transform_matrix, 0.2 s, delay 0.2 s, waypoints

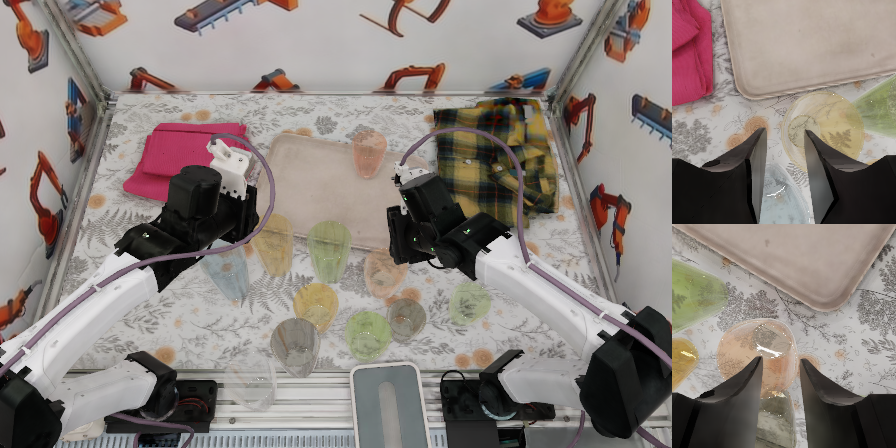R 252 -135 135, 54 27 -80, 30 -95 -12, 30. L 292 149 186, 74 -35 -57, -39 -92 5, 30. Camera -166 -4 960, 49 -1 -87, 0 -100 1
right matrix: 0.785 0.302 0.540 0.252 0.178 -0.946 0.270 -0.135 0.593 -0.116 -0.797 0.135; gripper: 0.030
left matrix: 0.541 -0.391 0.745 0.292 -0.182 -0.919 -0.350 0.149 0.821 0.054 -0.568 0.186; gripper: 0.030

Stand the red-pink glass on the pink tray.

right matrix: 0.793 0.294 0.534 0.242 0.184 -0.951 0.249 -0.144 0.580 -0.099 -0.808 0.131
left matrix: 0.541 -0.393 0.744 0.292 -0.180 -0.918 -0.354 0.149 0.822 0.057 -0.567 0.186
